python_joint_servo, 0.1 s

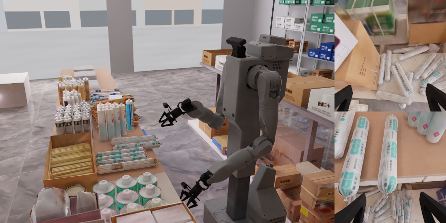R joints -13 1 28 110 -39 -54 -59, 625 -18 122, 84 -8 -53, -10 -100 0, 66. L joints -2 6 0 -72 -3 19 -2, 591 300 -298, 77 11 -63, 1 -99 -16, 89. Torso joints -183. Base. Camera 1189 1728 874, -31 -89 -34, -95 33 0
right.servo_j([-0.230, 0.019, 0.484, 1.923, -0.672, -0.949, -1.033])
right.gripper.move(0.066)
left.servo_j([-0.041, 0.102, 0.007, -1.253, -0.044, 0.331, -0.033])
left.gripper.move(0.089)
torso.move(-0.183)
base.move(0.000, 0.000, 0.000)

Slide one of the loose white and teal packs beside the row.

right.gripper.move(0.068)
base.move(0.004, 0.009, 0.000)
